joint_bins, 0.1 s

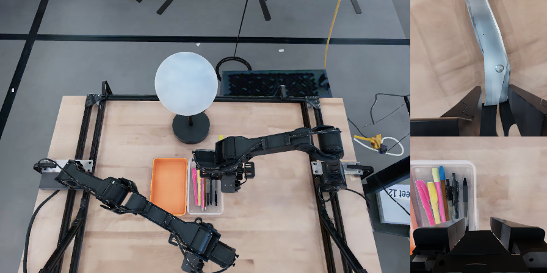R joints -1 115 87 -62 0 -90, 6 -75 83, 0 1 -100, 0 -100 -1, 35. L joints -27 148 132 -74 -1 83, -219 15 37, 1 1 -100, 32 95 1, 23. Camera -295 6 1051, 42 -1 -91, 1 -100 1

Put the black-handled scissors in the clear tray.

119 112 109 132 128 119 116 132 125 129 122 128 129 0
